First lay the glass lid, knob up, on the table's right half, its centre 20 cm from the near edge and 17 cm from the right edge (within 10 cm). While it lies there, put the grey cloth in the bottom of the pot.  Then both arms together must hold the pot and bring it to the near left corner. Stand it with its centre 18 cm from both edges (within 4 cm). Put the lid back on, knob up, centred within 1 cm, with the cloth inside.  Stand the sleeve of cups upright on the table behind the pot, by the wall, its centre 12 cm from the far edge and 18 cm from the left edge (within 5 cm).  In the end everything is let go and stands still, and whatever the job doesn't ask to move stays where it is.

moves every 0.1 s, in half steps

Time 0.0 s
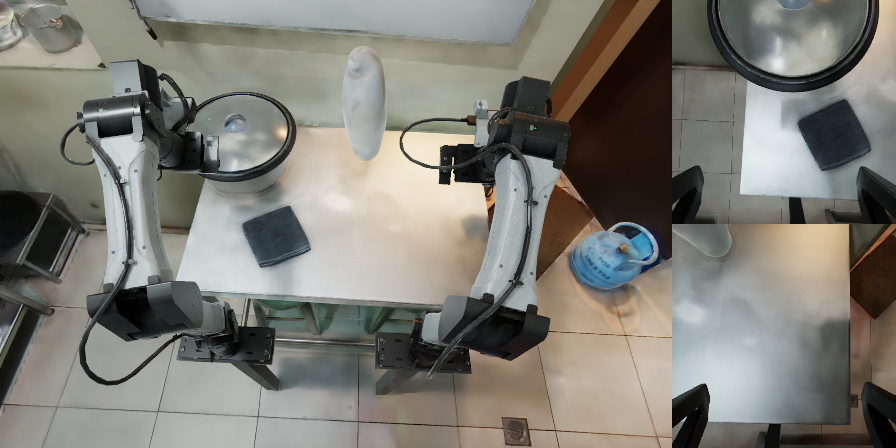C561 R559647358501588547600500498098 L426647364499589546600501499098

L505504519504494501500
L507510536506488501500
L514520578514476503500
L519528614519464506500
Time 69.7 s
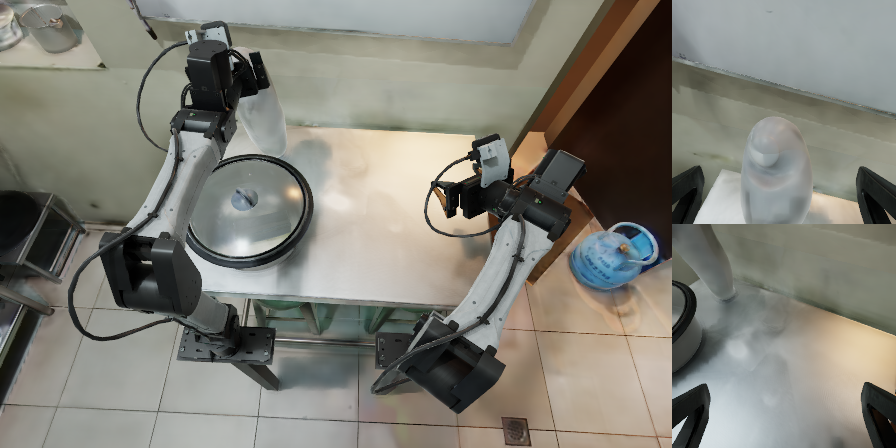C561 R554649358459548578589500547097 L443628415494524597598484510098

L495512483491494502500
L495506483493494503500
L495504483494496501500
L495500485
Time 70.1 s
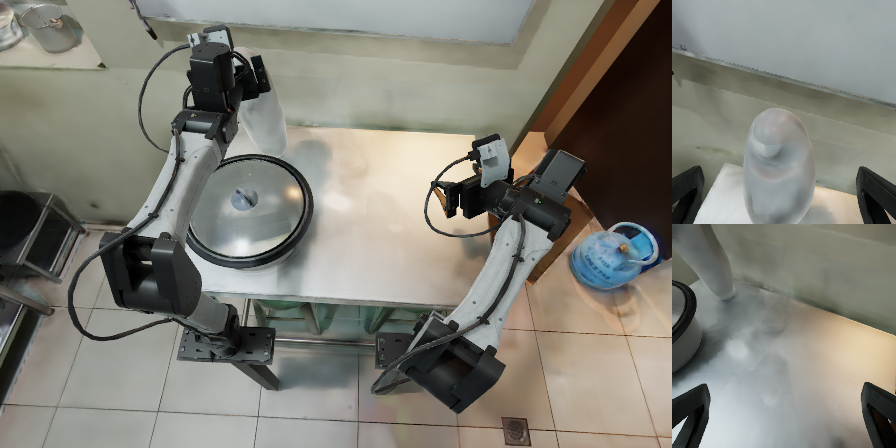C561 R554649358459548578589500547097 L443630414493527596598485512098

L494496487
L496494491
L498496498
hold
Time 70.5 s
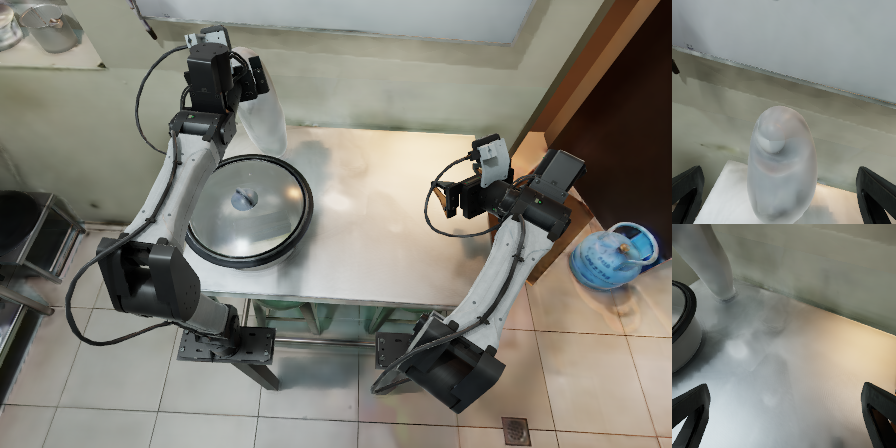C561 R554649358459548578589500547097 L443630412492528596598485513098

hold
hold
hold
hold
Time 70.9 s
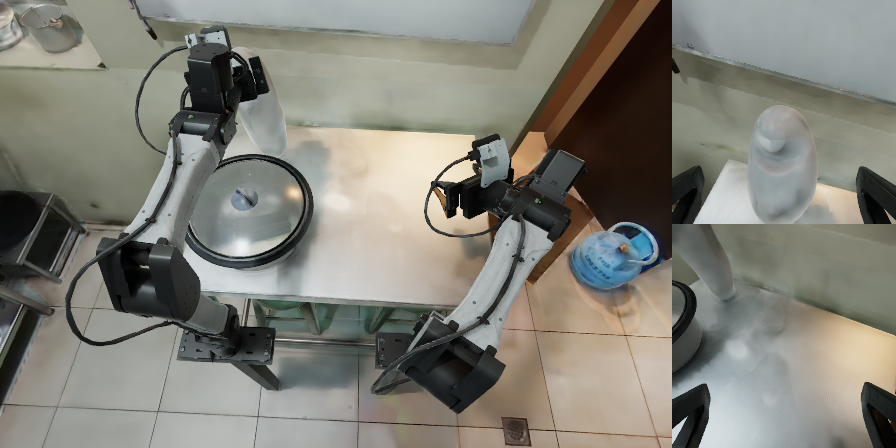C561 R554649358459548578589500547097 L443630412492528596598485513098

hold
hold
hold
hold
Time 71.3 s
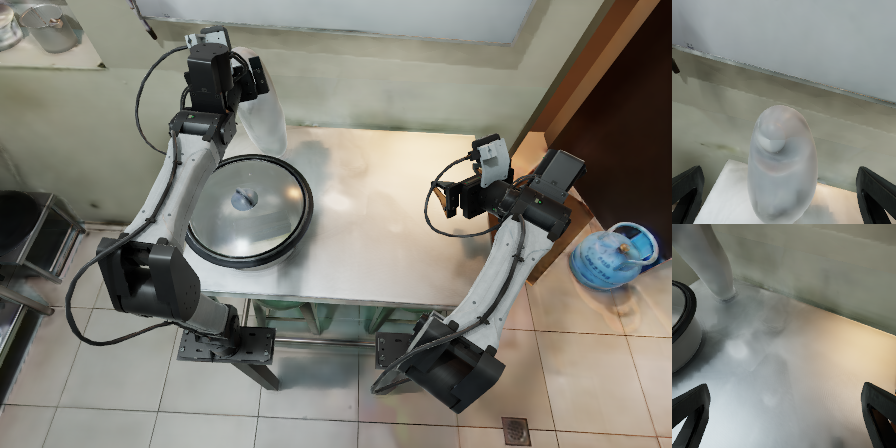C561 R554649358459548578589500547097 L443630412492528596598485513098

hold
hold
hold
hold
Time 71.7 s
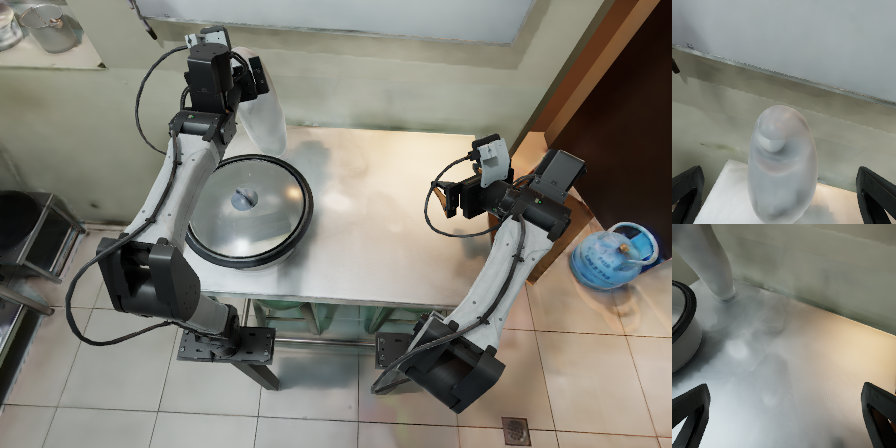C561 R554649358459548578589500547097 L443630412492528596598485513098

done
